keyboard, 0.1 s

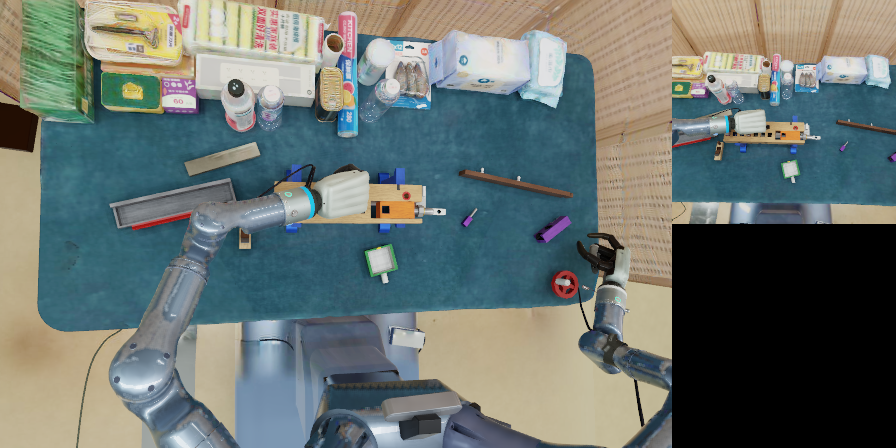R 818 862 0, -44 43 79, 89 5 46, 31, tips -18 96 117, -36 121 141, -40 78 98, -55 78 85, -68 79 71. L 166 791 101, 8 97 22, 100 -9 0, 0, tips -9 101 104, 11 106 141, 17 79 86, 33 80 75, 51 81 70. Camera 948, 20 98 4, 98 -20 0

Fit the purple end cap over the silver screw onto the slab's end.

R> a3 f3 s1 k1 q2 l1 z6
